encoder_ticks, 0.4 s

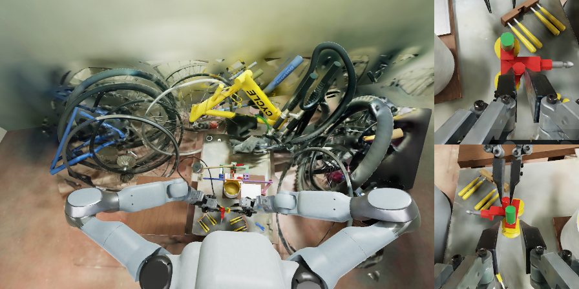R joints -124 -39 53 129 65 3 -11, 258 -22 116, 0 73 -68, 100 -3 -4, 19. L joints 149 29 -82 -121 -44 8 32, 254 36 81, -15 -67 -72, -98 22 0, 11. Camera 79 34 1187, 46 3 -89, 5 -100 -1
631,1606,2652,3519,2789,2077,1923,19,3748,2373,1117,673,1547,2138,2416,11

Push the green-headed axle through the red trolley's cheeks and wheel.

669,1560,2652,3473,2699,2109,1815,19,3742,2312,1126,645,1595,2113,2391,0
